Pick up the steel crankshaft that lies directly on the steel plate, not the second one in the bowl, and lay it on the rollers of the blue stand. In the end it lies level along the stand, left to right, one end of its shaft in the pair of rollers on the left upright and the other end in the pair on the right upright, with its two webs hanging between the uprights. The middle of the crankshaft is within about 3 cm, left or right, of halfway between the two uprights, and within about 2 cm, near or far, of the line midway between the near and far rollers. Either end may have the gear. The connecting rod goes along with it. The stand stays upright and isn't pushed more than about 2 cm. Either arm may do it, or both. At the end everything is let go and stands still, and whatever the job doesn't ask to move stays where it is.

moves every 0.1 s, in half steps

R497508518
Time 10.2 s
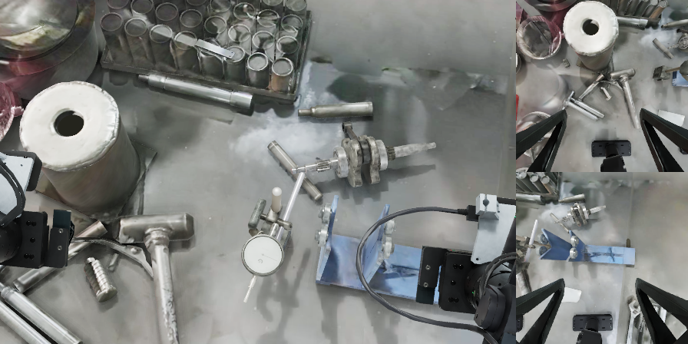C567 R565701303504589546599501489098 L426701316506589544599499489098

R492514535498496500500
R484528569496494500500
R481540595494492500500
R477544621496492498500
R478542637500492498500
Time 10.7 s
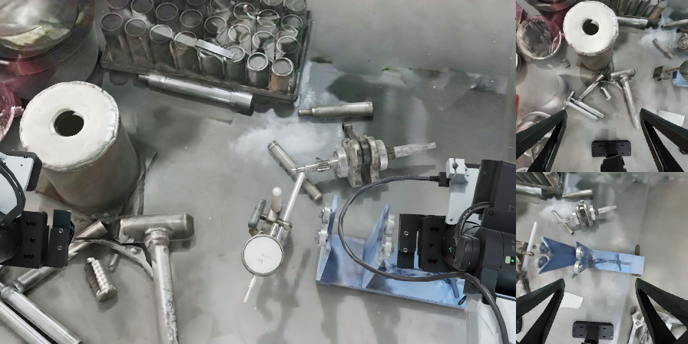C567 R560709316500592540600502496098 L426701316506589544599499489098

R474544644502490498489
R474548644504490498489
R469560636502488498485
R467566630500488498490
R465574624500486498488
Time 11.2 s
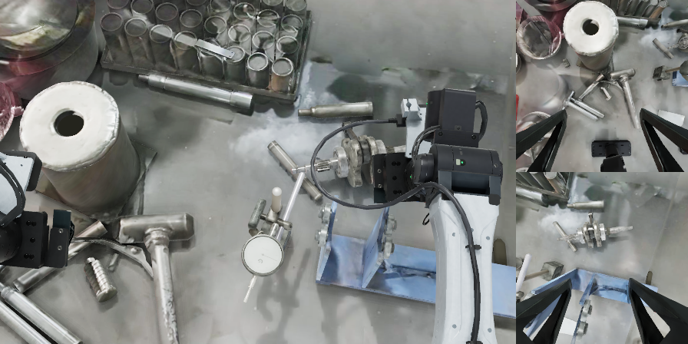C567 R553724346496593536600502506078 L426701316506589544599499489098

R465580620500484498493
R468578604498484498500
R469570590498484498500
R476550565500486498500
R480534545500488498500
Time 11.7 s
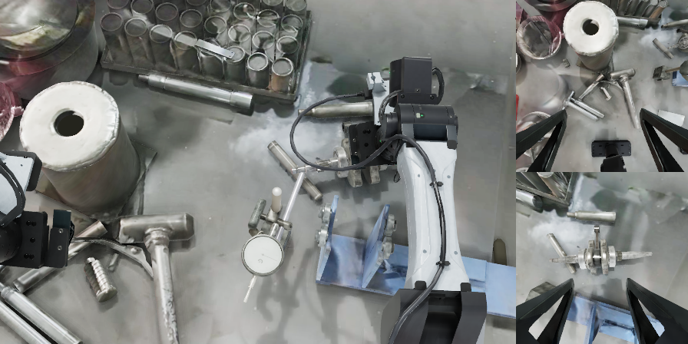C567 R547740364494594533599501514073 L426701316506589544599499489098

R487516523500492498500
R493506512500494498500
R496504502
R496504502
R496506500
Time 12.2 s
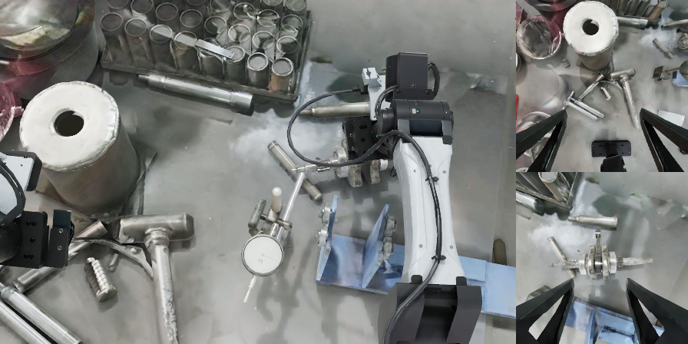C567 R546740367494593535599501516073 L426701316506589544599499489098

R496508498
R496510496
R498508496
hold
hold
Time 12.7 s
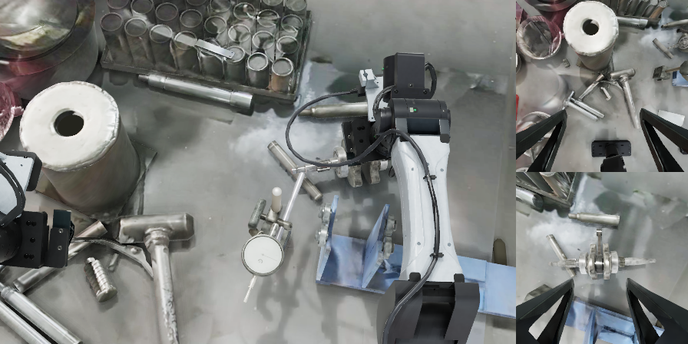C567 R546741366494594533598501518073 L426701316506589544599499489098

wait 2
R496514504
R494532508502498500500
R491552513502496500500
R489564515
R491554521504496500495
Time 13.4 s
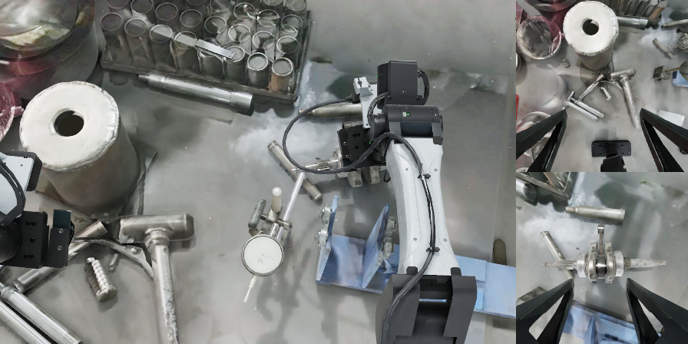C567 R545748367493595532598501519072 L426701316506589544599499489098

R493550524506498500495
R495544522504498500495
R497542518
R497530514
R498520508
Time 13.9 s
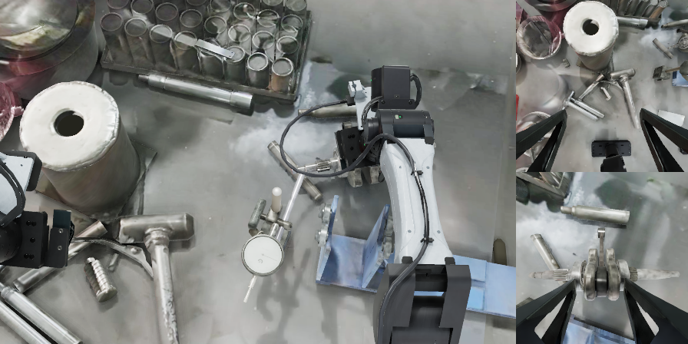C567 R544755370493594533598500520066 L426701316506589544599499489098

R498512504
R498510502
R498512500
R498512500500500502467
R500510500500500502467
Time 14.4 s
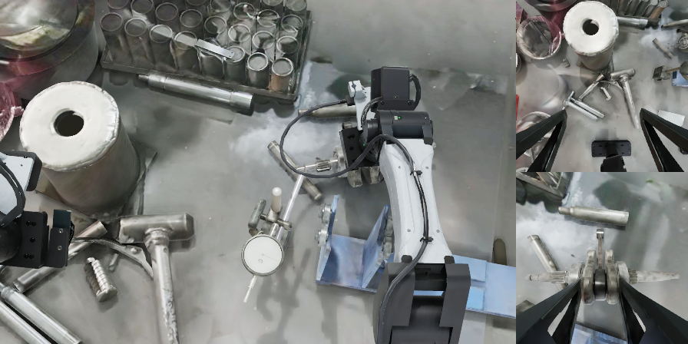C567 R544755370494594534598499520050 L426701316506589544599499489098

R498506498500500502482
R494506498498500502485
R494506498498500502485
R494506498498500502485
R494504498
R494504498
R494506498
R494504498
R494506498
R494504498
R494504498
R494504498
R493468518514498503490
R492432538528498504490
R491408553538498504490
R490386565546498505490
R489386563546498505490
R491388563546498505490
R489388563546498505490
R489388563546498505490
R489388563546498505490
R489386563546498505490
R491388563546498505490
R491390563544498506490
R491392561544498504490
R491392561544498504490
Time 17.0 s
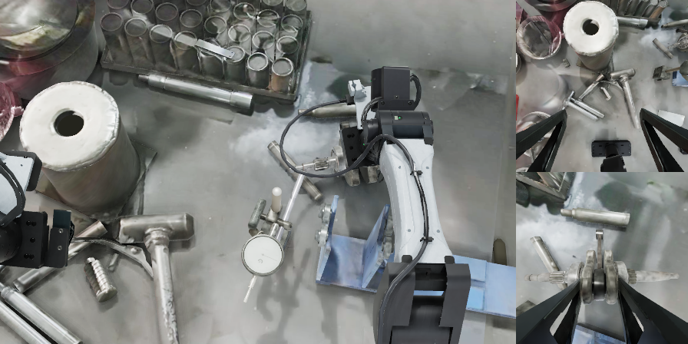C567 R543755371492593535598501520049 L426701316506589544599499489098

R497396558542498502490
R505398554540500500490
R513402547538502498490
R516408541534502496490
R514414535530502496490
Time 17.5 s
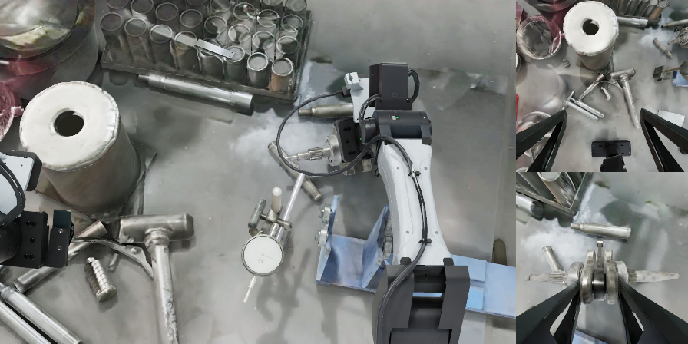C567 R541752374489591541598502522049 L426701316506589544599499489098

R512428529526502495490
R509444526520502495490
R509466524514502495490
R509486522510502497490
R507500516506502498490
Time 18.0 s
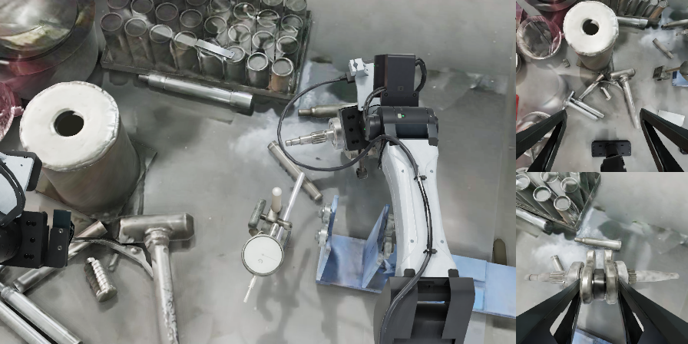C567 R542742377491587549598498521049 L426701316506589544599499489098

R505508512
R503488510
R501466510506504500490
R500444492502508500490
R497430476498510500490
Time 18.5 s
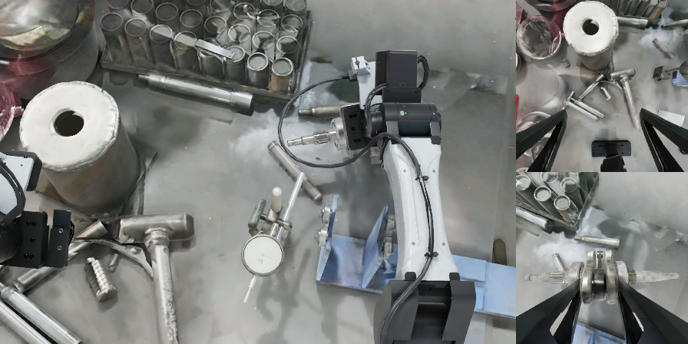C567 R543738375492588548598498520049 L426701316506589544599499489098

R494420458494514500490
R493414440490516503490
R488404425490518503490
R483394413490520503490
R479388405494522502490
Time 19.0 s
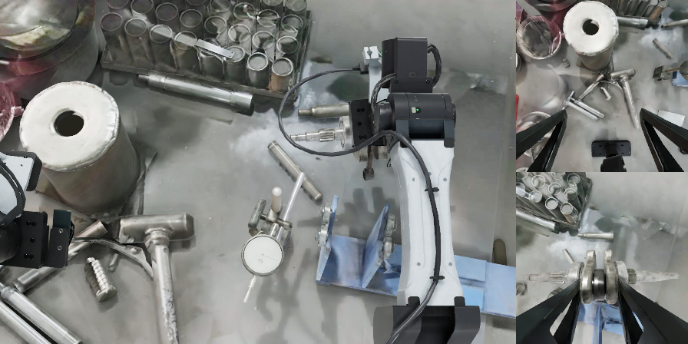C567 R543721365496589545600499510049 L426701316506589544599499489098

R477388403496522502490
R478406395496524502490
R480428391492526500490
R484462391488526499490
R488492394482526497490
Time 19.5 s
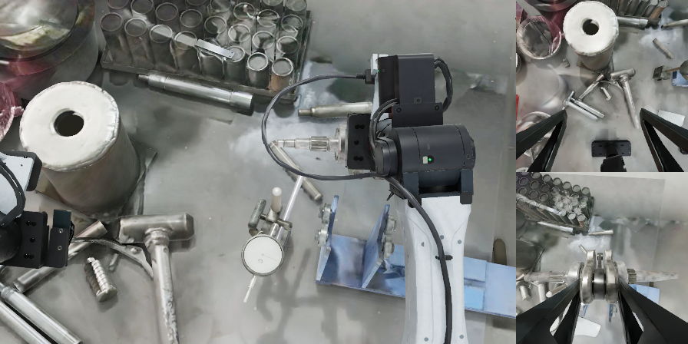C567 R537694344498586551600503499049 L426701316506589544599499489098

R491526410478526495490
R494548426476524493490
R497562448477524491490
R498566464479522491490
R499562478483522491490
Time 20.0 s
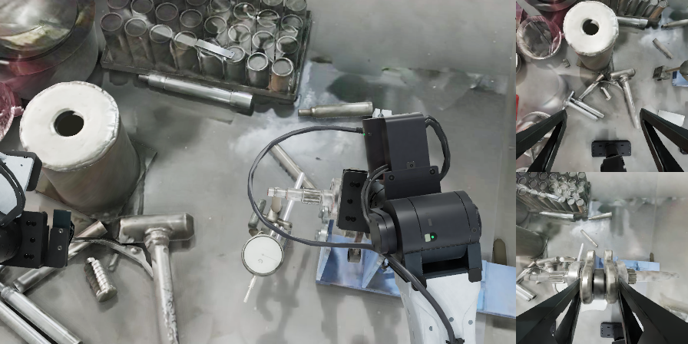C567 R534690322499588547599506490049 L426701316506589544599499489098

R499560484485520489490
R502560494485518487490
R504562502485518487490
R507564520483516485490
R512566533483514483490
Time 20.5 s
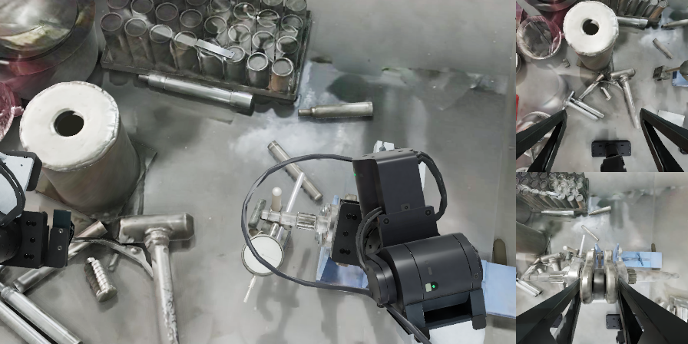C567 R532689313499588547599509486049 L426701316506589544599499489098

R512568543483512483490
R513568545483510483490
R513568545483508483490
R511568545483508483490
R510562543485508483490
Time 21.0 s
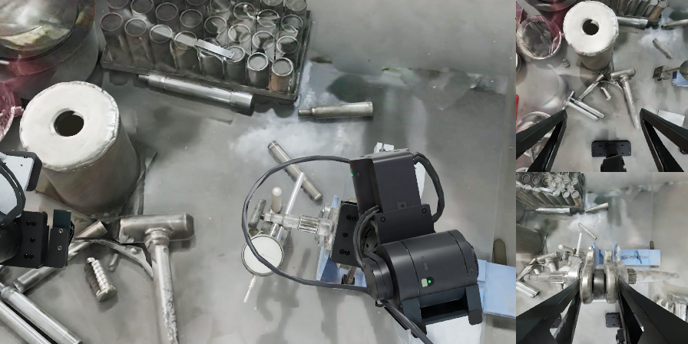C567 R533692313502590544598506483049 L426701316506589544599499489098

R507550546489506487490
R502538544493504490490
R500526538498502492490
R499512526
R501500514
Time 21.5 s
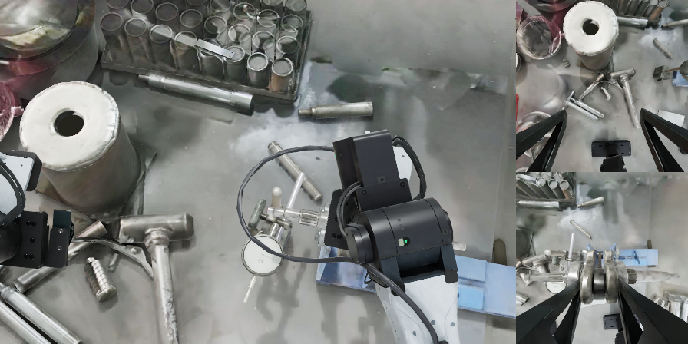C567 R533698318508592539598500481049 L426701316506589544599499489098

R502492504
R504492498
R504494496
R504494496
R502494496
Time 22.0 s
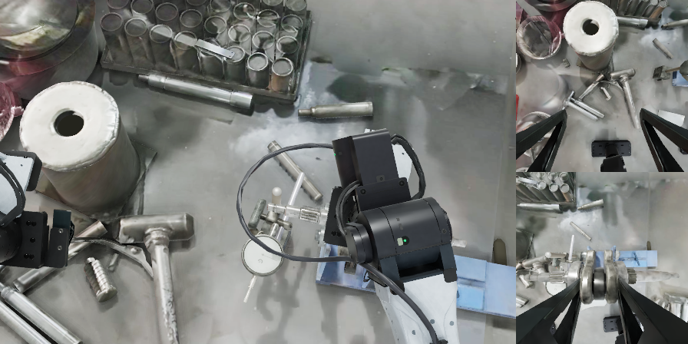C567 R534698319508591540598500481049 L426701316506589544599499489098

R502494496
R502494496
R502494496
R502494496
R500494496
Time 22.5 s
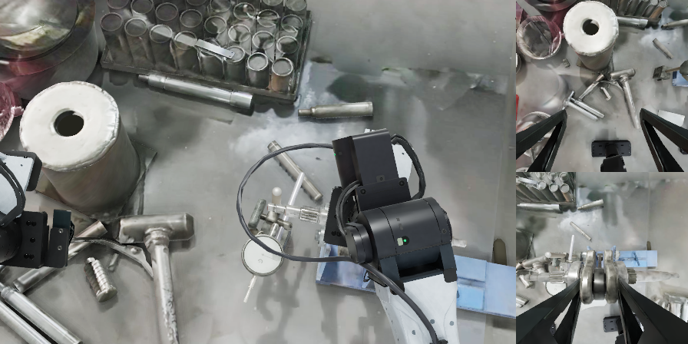C567 R534698319508591540598499481049 L426701316506589544599499489098

R502494496
R502494496
R502496496
R502496496
R500496496
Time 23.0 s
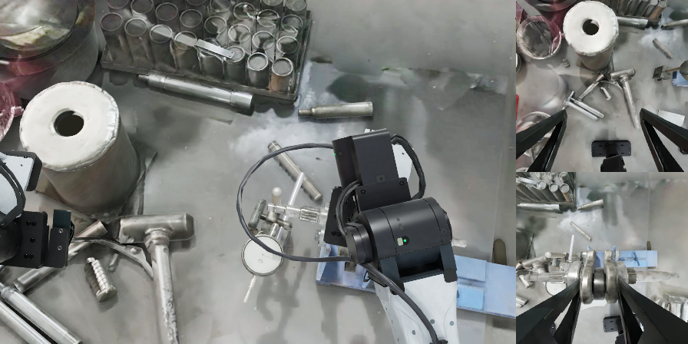C567 R534698319508591540598499481049 L426701316506589544599499489098

R500496496
R502496496
R502496496
R500496496
R500496498
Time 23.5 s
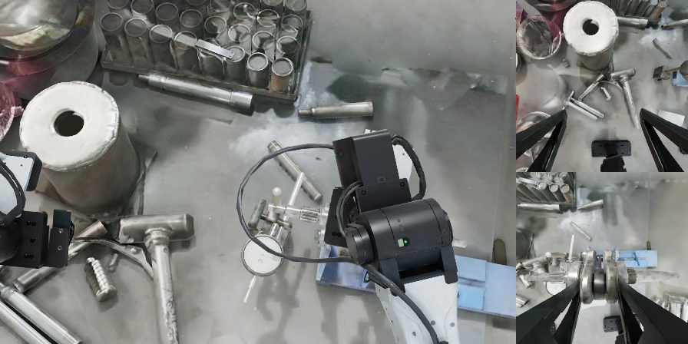C567 R534698319508591541598500481049 L426701316506589544599499489098

hold
hold
hold
hold
hold
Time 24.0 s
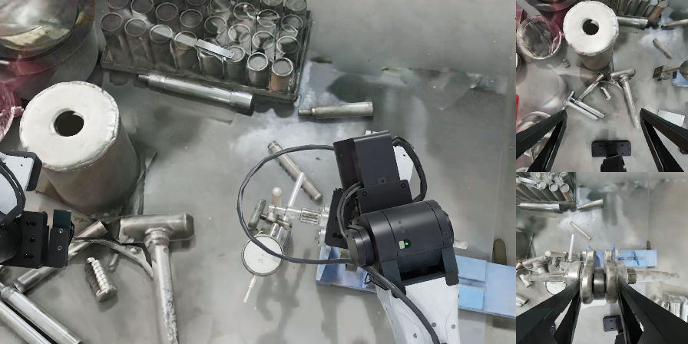C567 R534698318508591540598500481049 L426701316506589544599499489098

hold
hold
hold
hold
hold
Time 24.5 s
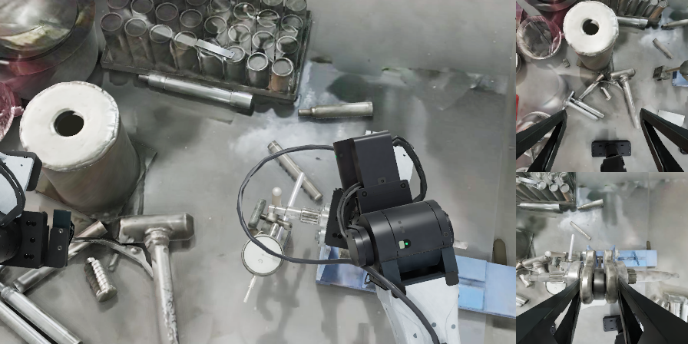C567 R534698318508591540598500481049 L426701316506589544599499489098

hold
hold
hold
hold
hold
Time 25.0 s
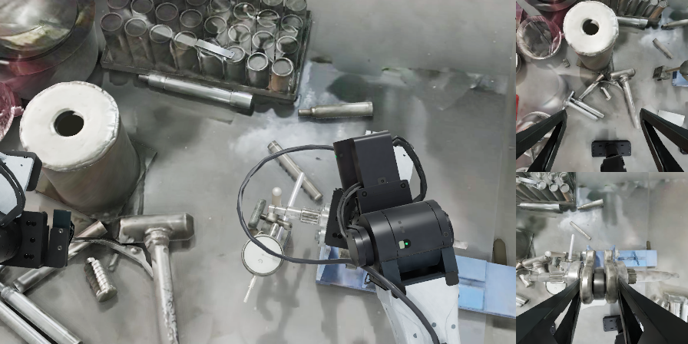C567 R534698318508591540598500481049 L426701316506589544599499489098

hold
hold
hold
hold
hold
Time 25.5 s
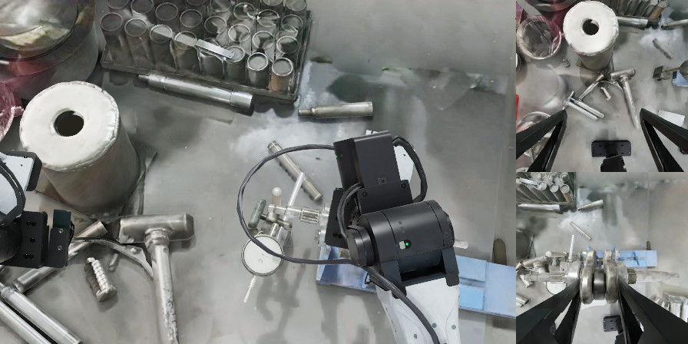C567 R534697319508591541598500481049 L426701316506589544599499489098

hold
hold
hold
hold
hold
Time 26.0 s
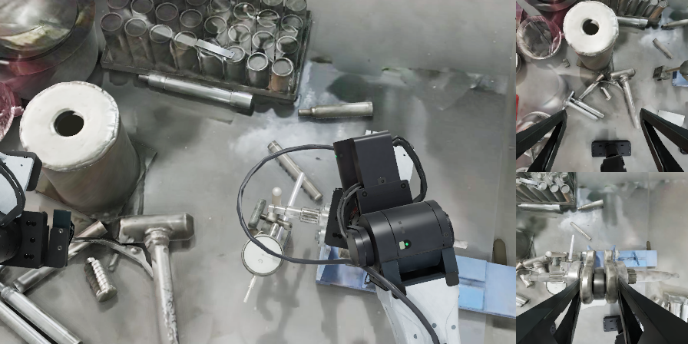C567 R534697319508591541598500481049 L426701316506589544599499489098

hold
hold
hold
hold
hold
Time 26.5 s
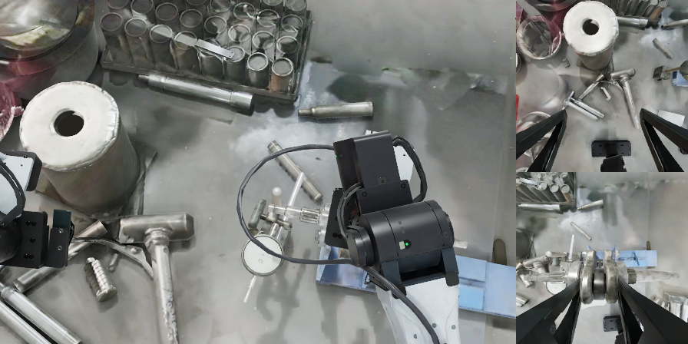C567 R534697319508591541598500481049 L426701316506589544599499489098

hold
hold
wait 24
R502514508
R505530516
R507546524
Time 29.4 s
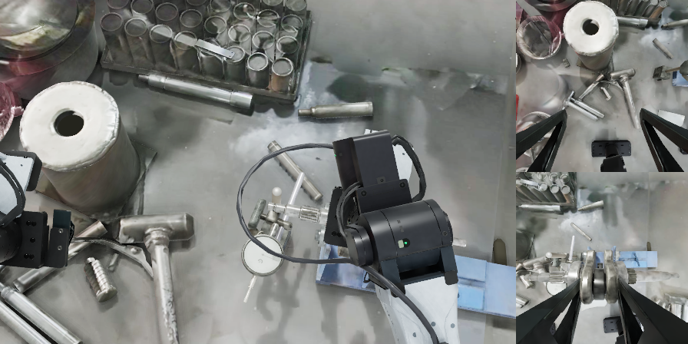C567 R533699320508591541598500481049 L426701316506589544599499489098

R508560528
R509556520
R513548513
R510538507
R510530501504500504490
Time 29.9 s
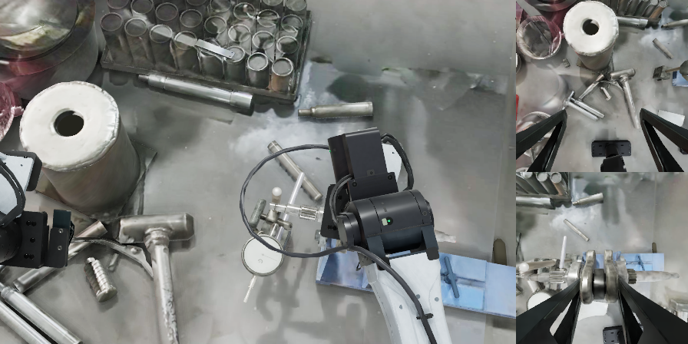C567 R534711325510592538598498481049 L426701316506589544599499489098

R512522493506500504490
R511518489506498504490
R511528489
R512536491
R510544491
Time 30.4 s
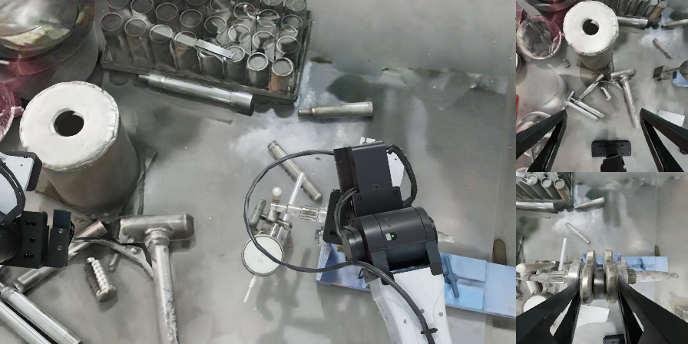C567 R535713325508590544598500482049 L426701316506589544599499489098

R510554493494500502490
R508560494490500501490
R508568496488500501490
R508568496486500499490
R508568496484500499490
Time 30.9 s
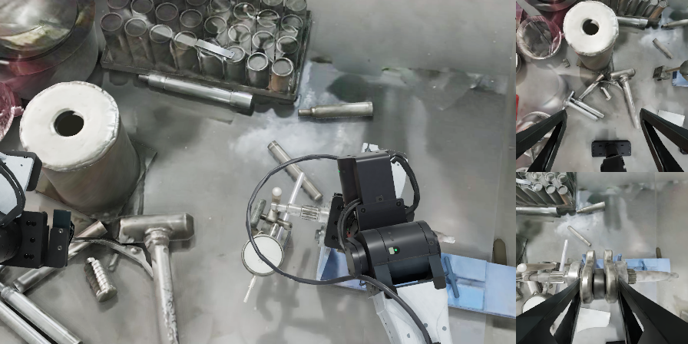C567 R535713325507588548598502482049 L426701316506589544599499489098

R508566496482500499490
R508566496482500499490
R508566496482500499490
R508566496482500499490
R508566496482500499490
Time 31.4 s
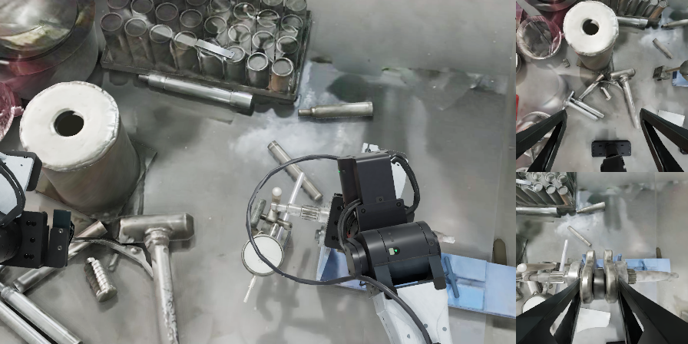C567 R535713325507588548598502482049 L426701316506589544599499489098

R508566496482502499490
R508566496482500499490
R508566496482500499490
R508566496482500499490
R508566496482500499490
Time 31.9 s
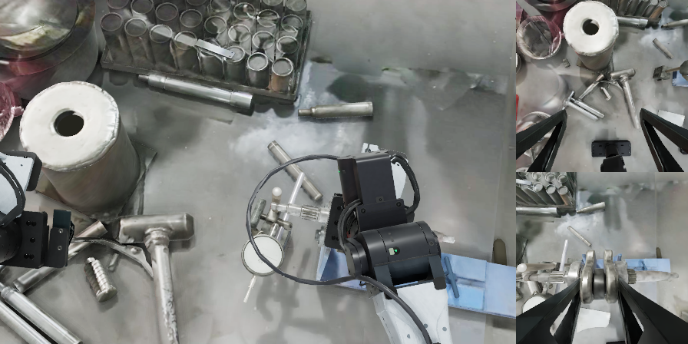C567 R535713325507588548598502482049 L426701316506589544599499489098

R508566496482500499490
R508566496482500499490
R508566496482500499490
R508566496482500499490
R508566496482500499490
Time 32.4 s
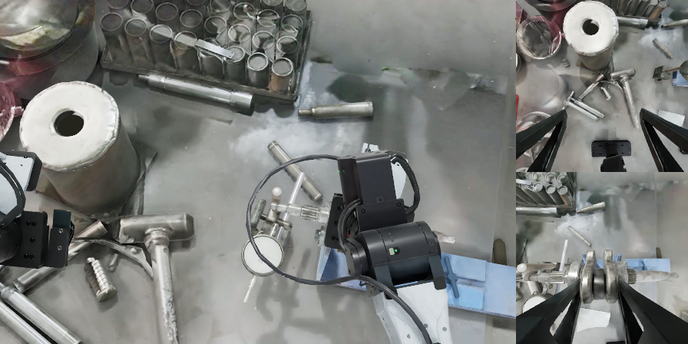C567 R535713325507588548598502482049 L426701316506589544599499489098

R508566496482500499490
R508566496482500499490
R508566496482500499490
R508566496482500499490
R508566496482500499490
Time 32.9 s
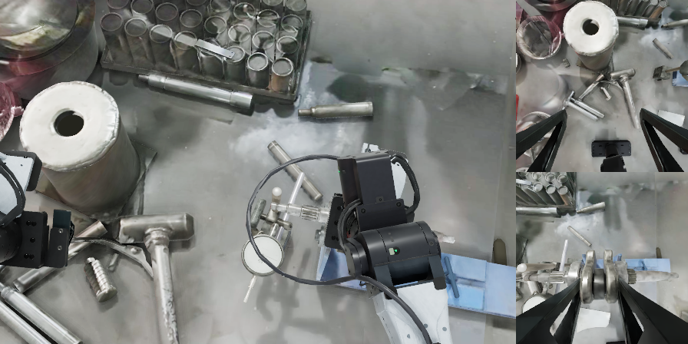C567 R535713325507588548598502482049 L426701316506589544599499489098

R508566496482500499490
R508566496482500499490
R508566496482500499490
R508566496482500499490
R508566496482500499490
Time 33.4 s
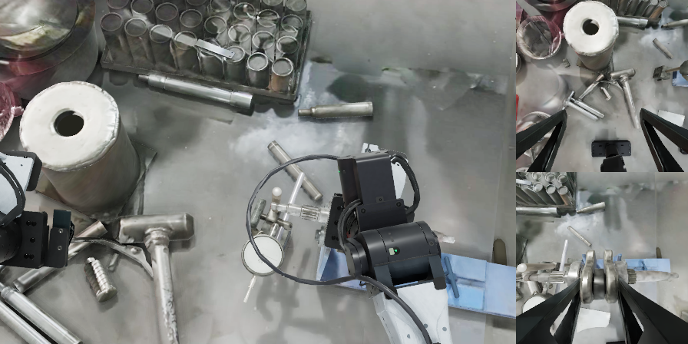C567 R535713325507588548598502482049 L426701316506589544599499489098

R508566496482500499490
R508566496482500499490
R508566496482500499490
R508566496482500499490
R508566496482500499490
R508566496482500499490
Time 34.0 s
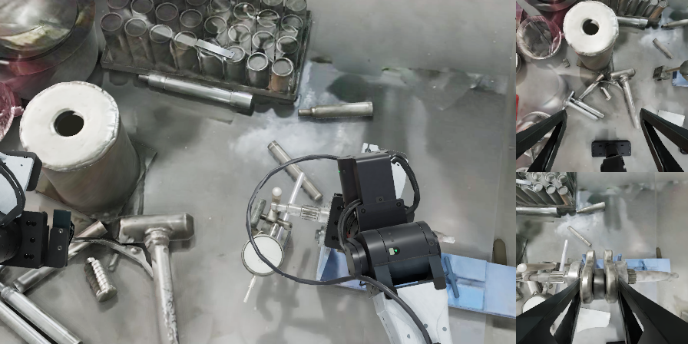C567 R535713325507588548598502482049 L426701316506589544599499489098

R508566496482500499490
R508566496482500499490
R508566496482500499490
R510552497482500499490
R510538497482500499490
R512522497482500499490
R514506497482500499490
R514498497484500499490
R514490495488502499490
R510490491492500500490
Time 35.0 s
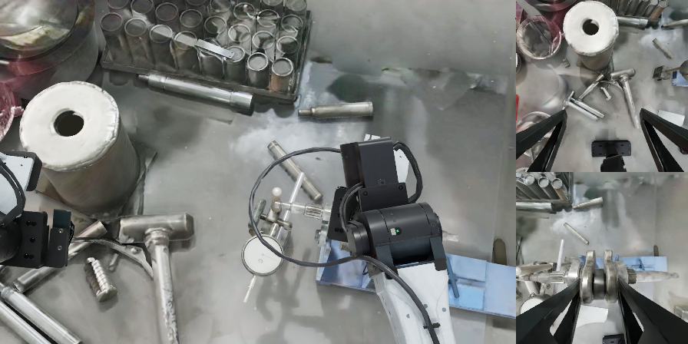C567 R537713326508590542598500481049 L426701316506589544599499489098

R505490490
R504492492
R504496492
R504496492
R502496494
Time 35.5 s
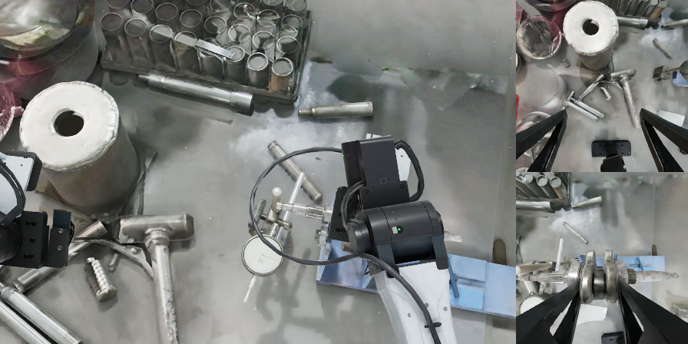C567 R537712325509591541598499481049 L426701316506589544599499489098

R502496494
R498496496
R494498498
R494500498
R494500498
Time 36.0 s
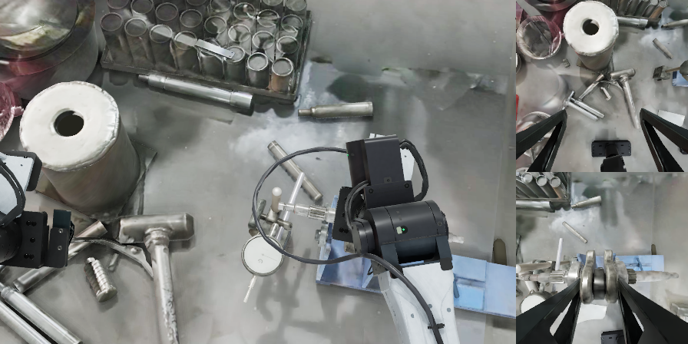C567 R538711325508591541598499481049 L426701316506589544599499489098

R496500498
hold
hold
hold
R500510500
R498520500
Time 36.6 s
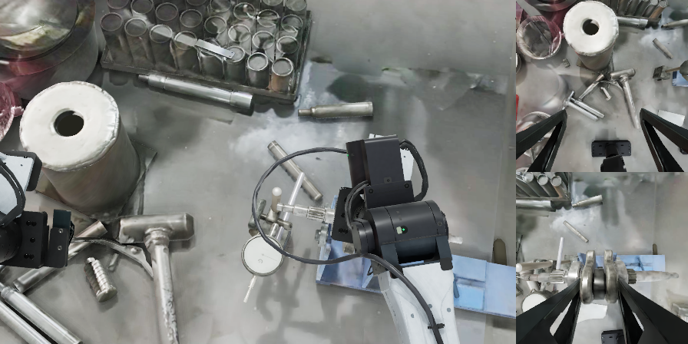C567 R537711325507591540598500481049 L426701316506589544599499489098

R498530500
R498538500
R498544500
R500540498502502500490
R500532498
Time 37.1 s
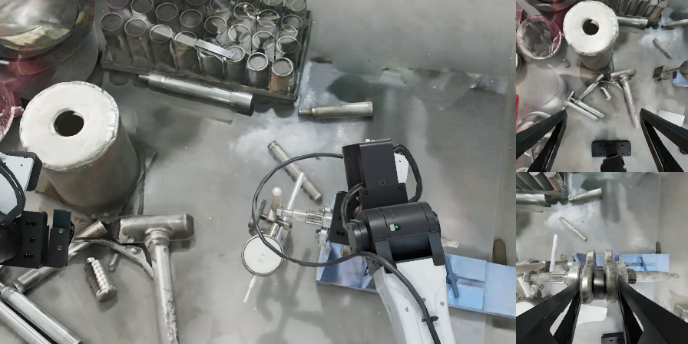C567 R537717325508592538598499481049 L426701316506589544599499489098

R498530496
R498530498
R500530498
R500530498
R500530498
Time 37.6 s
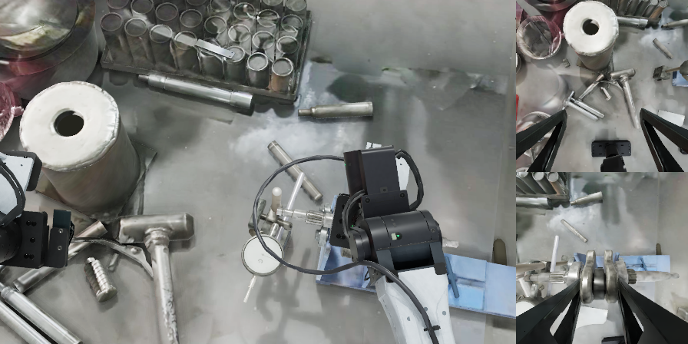C567 R537717325508591541598500481049 L426701316506589544599499489098

R500530498
R500530498
R500530500
R498530500494502498490
R498522500492502500524
